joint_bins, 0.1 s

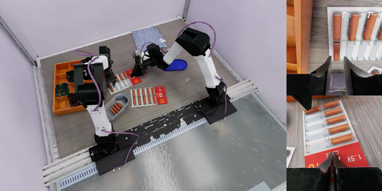R joints 28 127 59 45 -51 -12, 363 39 21, 13 96 -25, 98 -17 -13, 0. L joints -21 104 67 -37 -7 -23, 334 189 41, 29 1 -96, 6 -100 1, 23. Camera -265 248 873, 47 -21 -86, -42 -91 0

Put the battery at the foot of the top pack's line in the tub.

128 128 128 128 128 128 0 128 128 128 128 128 128 63
